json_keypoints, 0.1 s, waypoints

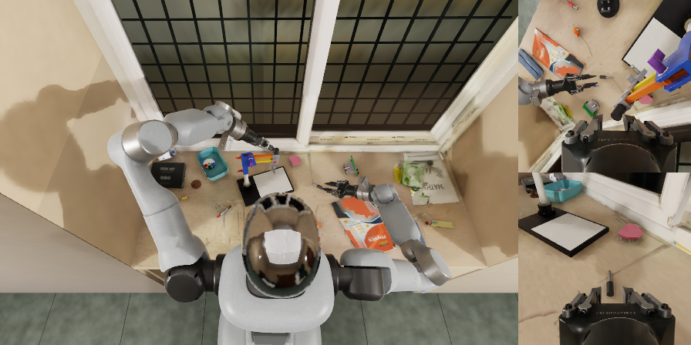R 512 -270 38, 46 68 -58, 83 -55 1, 30. L 537 -2 323, 11 -63 -77, 60 66 -46, 32. Camera -151 26 1309, 50 2 -86, 0 -100 -2
{"right": {"points": [457.6, -351.6, 107.6, 491.3, -256.2, 38.3, 533.2, -284.1, 38.6]}, "left": {"points": [524.5, 73.4, 415.1, 552.8, 15.1, 310.9, 521.7, -19.2, 334.6]}}

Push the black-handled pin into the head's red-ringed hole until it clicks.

{"right": {"points": [462.0, -342.2, 93.4, 495.9, -246.9, 24.1, 537.6, -274.8, 24.4]}, "left": {"points": [524.2, 73.3, 415.0, 553.0, 14.4, 311.2, 521.4, -19.8, 335.0]}}
